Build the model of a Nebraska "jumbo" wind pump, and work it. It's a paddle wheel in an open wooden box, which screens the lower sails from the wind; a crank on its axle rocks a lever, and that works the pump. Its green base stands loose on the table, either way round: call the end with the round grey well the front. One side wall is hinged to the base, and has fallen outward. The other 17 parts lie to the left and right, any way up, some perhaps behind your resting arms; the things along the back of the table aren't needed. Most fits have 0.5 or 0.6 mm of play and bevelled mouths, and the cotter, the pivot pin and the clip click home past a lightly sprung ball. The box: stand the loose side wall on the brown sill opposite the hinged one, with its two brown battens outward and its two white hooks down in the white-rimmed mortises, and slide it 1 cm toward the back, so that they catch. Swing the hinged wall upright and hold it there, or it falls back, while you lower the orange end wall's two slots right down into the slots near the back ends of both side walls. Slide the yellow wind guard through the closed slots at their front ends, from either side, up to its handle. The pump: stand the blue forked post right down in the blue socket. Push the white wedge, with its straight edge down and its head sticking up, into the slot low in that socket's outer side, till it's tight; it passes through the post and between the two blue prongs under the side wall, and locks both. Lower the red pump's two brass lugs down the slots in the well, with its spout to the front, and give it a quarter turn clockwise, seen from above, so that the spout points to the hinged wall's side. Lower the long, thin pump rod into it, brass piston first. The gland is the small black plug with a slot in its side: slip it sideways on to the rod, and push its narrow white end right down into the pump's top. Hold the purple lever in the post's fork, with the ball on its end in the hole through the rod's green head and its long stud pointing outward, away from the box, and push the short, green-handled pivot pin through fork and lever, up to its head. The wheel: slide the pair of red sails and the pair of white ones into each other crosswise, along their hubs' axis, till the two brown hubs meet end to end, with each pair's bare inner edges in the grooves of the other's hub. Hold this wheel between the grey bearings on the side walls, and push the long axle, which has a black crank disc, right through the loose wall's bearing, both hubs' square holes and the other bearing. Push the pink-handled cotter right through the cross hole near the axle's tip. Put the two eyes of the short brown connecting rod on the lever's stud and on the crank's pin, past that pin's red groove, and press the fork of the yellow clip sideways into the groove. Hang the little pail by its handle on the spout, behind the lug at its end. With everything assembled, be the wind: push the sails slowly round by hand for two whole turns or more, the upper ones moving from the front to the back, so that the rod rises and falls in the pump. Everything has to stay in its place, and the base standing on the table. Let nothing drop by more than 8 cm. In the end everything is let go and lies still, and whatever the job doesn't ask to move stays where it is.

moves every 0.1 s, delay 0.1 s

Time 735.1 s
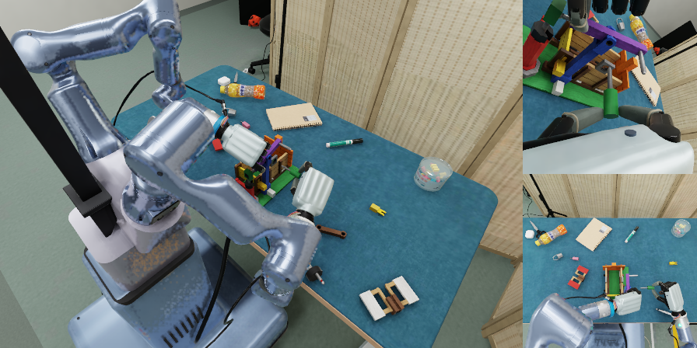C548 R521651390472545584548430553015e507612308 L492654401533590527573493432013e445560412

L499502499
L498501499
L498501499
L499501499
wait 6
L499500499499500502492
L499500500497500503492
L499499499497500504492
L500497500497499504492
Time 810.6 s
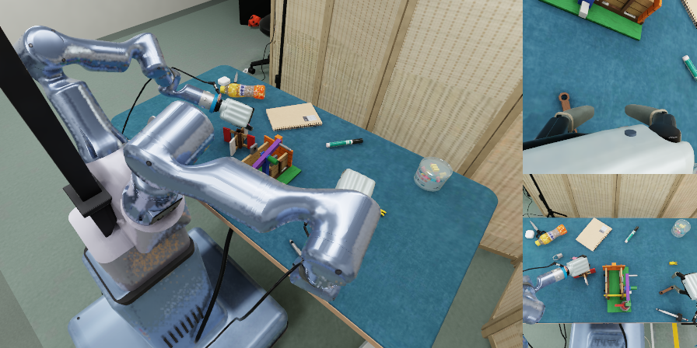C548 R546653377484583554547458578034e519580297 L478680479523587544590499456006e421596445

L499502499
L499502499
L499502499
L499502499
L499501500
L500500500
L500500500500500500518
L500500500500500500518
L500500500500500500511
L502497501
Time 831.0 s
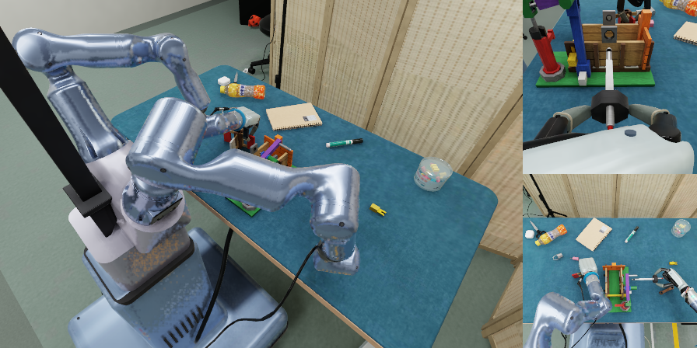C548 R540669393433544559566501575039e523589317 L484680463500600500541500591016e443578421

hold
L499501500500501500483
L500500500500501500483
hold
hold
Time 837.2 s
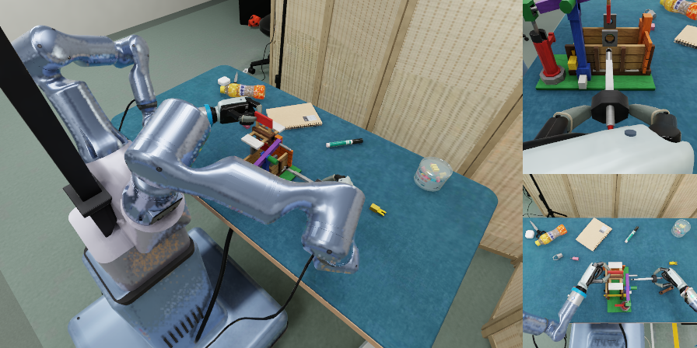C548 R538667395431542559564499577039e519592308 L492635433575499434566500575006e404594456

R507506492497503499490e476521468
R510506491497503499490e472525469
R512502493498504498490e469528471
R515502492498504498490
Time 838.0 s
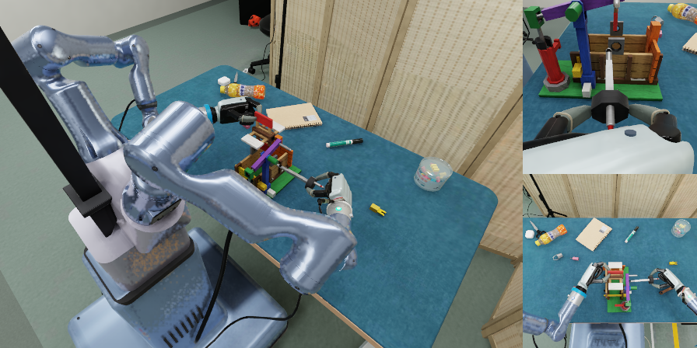C548 R534668396428541556562500578039e513599301 L492635433575499434566500575006e404594456

R522504488496506497490e484511484
R520503489497506497490e484512486
R522504488497506496490
R524504487497506496490
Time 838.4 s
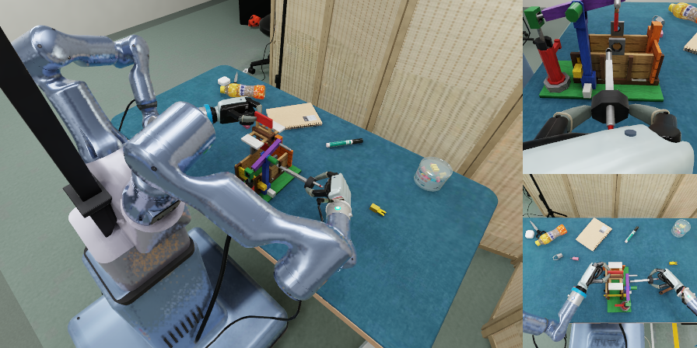C548 R534668396428541556562501579039e511601299 L492635433575499434566500575006e404594456

R525503487497507497490
R518502491498505498490
R511499497499503498490
R507498499
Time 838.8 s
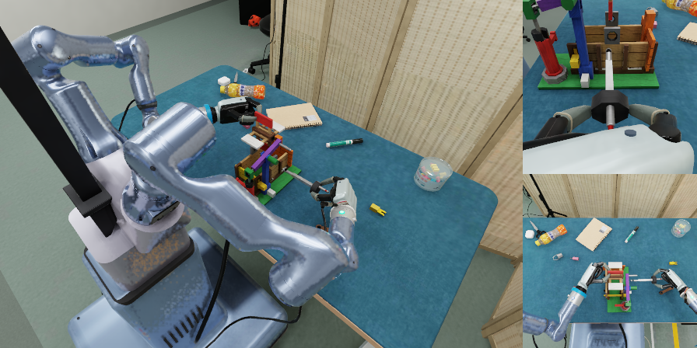C548 R539669393432544559566501575039e510601297 L492635433575499434566500575006e404594456

R504499499
R502499499
hold
hold
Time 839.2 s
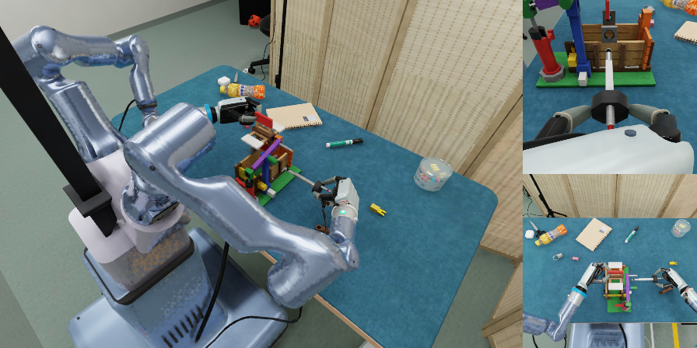C548 R540669393433545559566501575039e509602297 L492635433575499434566500575006e404594456

hold
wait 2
L500501500501499501499
L499502500502498501499
hold
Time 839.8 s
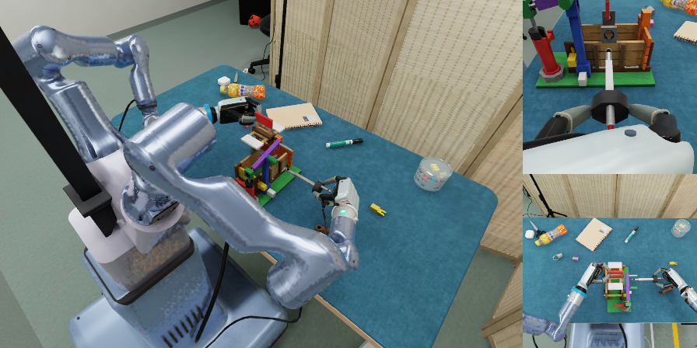C548 R540669393433545559566501575039e509602297 L492636433576500435565499576006e404594456

hold
hold
hold
L500508501
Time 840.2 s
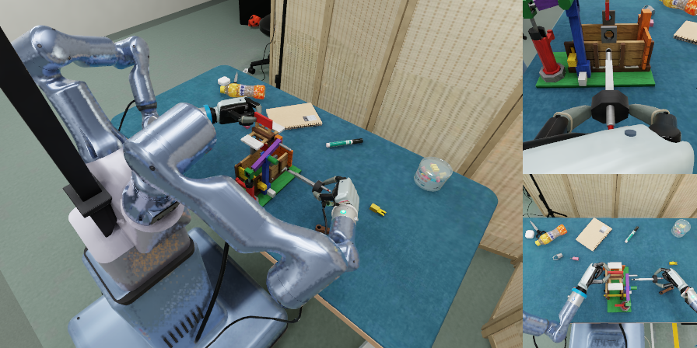C548 R540669393433545559566501575039e509602297 L492636433576500436564499576006e404595455

L501516501
L500519499
L500517497
L500513498
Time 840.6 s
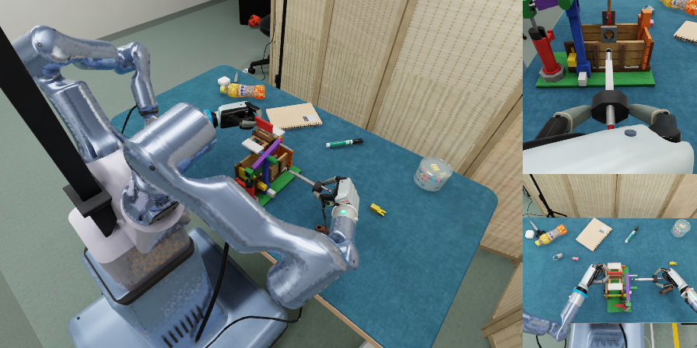C548 R540669393433545559566501575039e509602297 L492642434577500436564499577006e404599453

L500508498
L500506499
L500507499
L499509499
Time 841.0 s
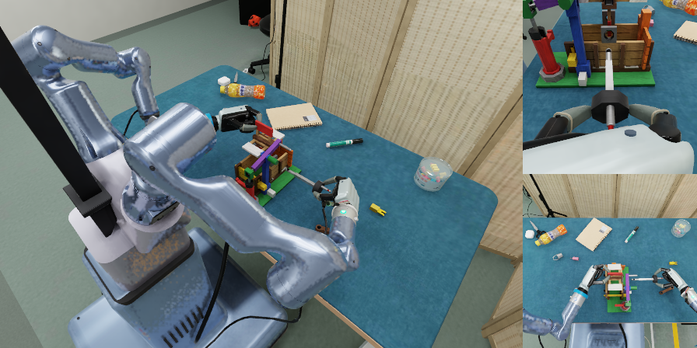C548 R540669393433545559566501575039e509602297 L492645434577500436564499577006e404601452

L499509498
L500508499
L500506499
L500503499
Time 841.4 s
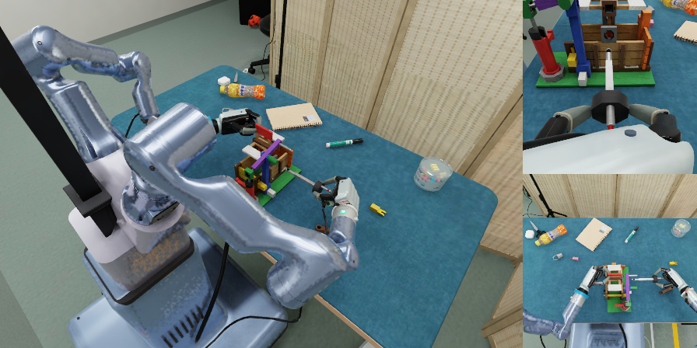C548 R540669393433545559566501575039e509602297 L492647434577500436564499577006e404603451

L500501498
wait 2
L500503498
L500506498499499500499
L499508498
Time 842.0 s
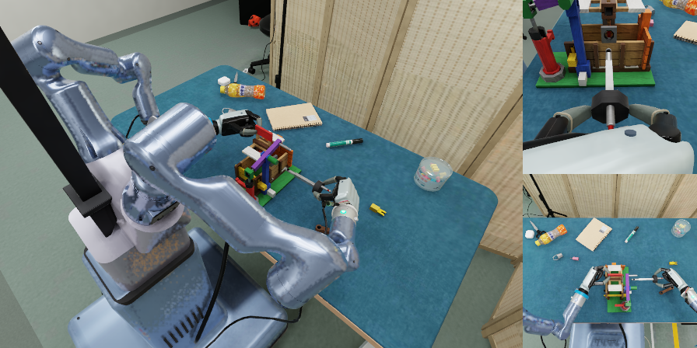C548 R540669393433545559566501575039e509602297 L492649433577500436564499577006e404604450

L499506499
L500502501
hold
hold
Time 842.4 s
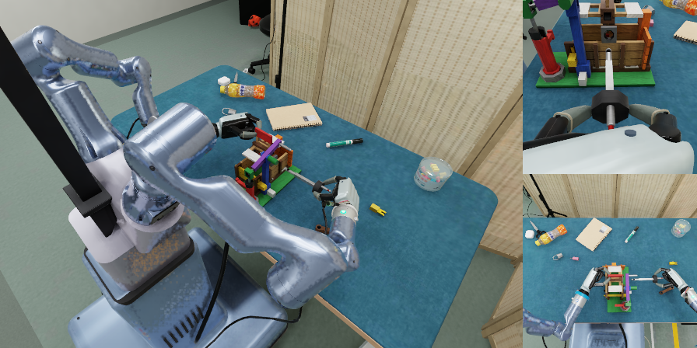C548 R540669393433545559566501575040e509602297 L492650433577500437563500577006e404606449

hold
hold
L500500502501500500499
L500500502
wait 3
L500503500
L500505500
L500507499
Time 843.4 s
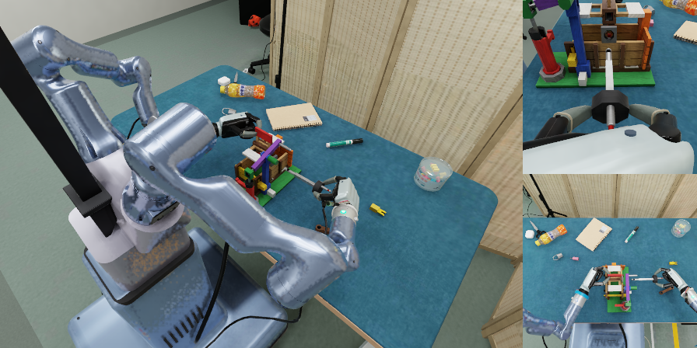C548 R540669393433545559566501575040e509602297 L492651434577501437563499577006e404606449

L500508498
L500505499
L499502499
hold
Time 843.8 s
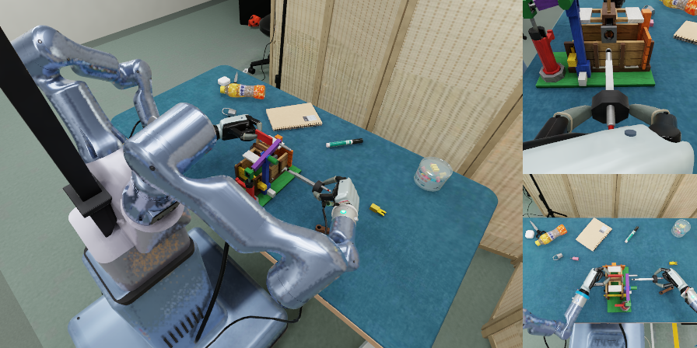C548 R540669393433545559566501575040e509602297 L493653433577501436564499577006e404607448

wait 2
L500505500
L500508499
L500509498
L500508498
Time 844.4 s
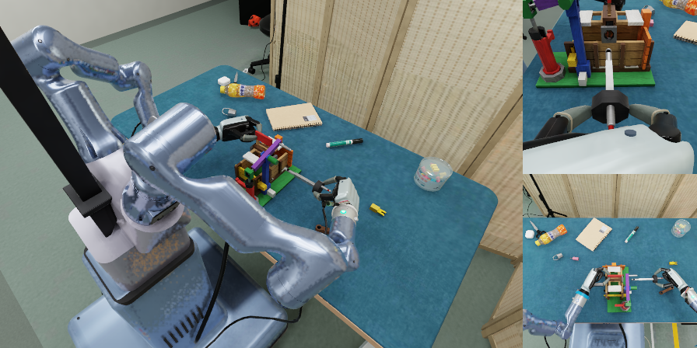C548 R540669393433545559566501575040e509602297 L492655433577500437563499577006e404609447

L500508500
L499509499
L499507499
L500504499
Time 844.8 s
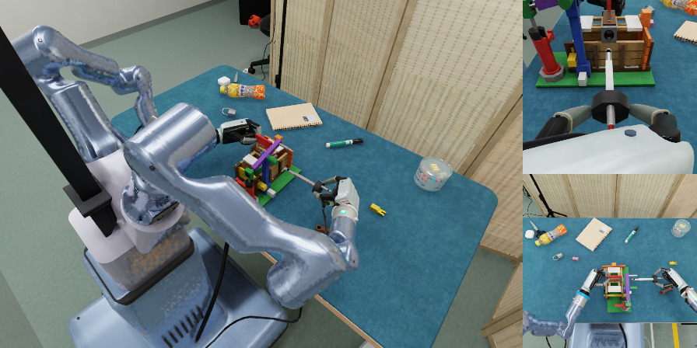C548 R540669393433545559566501575040e509602297 L492658433577500437563499577006e404611445

hold
hold
hold
Re510491507
Re520482515
